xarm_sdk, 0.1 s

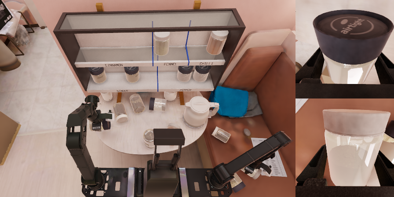R 88 -611 96, -9 -11 -99, -74 67 0, 79. L 297 333 381, 19 1 -98, -98 -9 -19, 84. Camera -173 23 1320, 57 1 -82, -1 -100 -3
right.set_servo_cartesian([88.3, -611.1, 96.0, -179.7, -8.3, -132.2])
right.set_gripper_position(670)
left.set_servo_cartesian([297.2, 333.2, 380.6, -169.3, -0.2, -84.6])
left.set_gripper_position(721)

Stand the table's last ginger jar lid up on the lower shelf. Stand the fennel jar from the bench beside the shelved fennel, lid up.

right.set_servo_cartesian([88.3, -610.7, 97.7, -179.9, -7.9, -131.9])
right.set_gripper_position(318)
left.set_servo_cartesian([298.8, 334.4, 384.7, -168.6, -0.4, -84.5])
left.set_gripper_position(377)
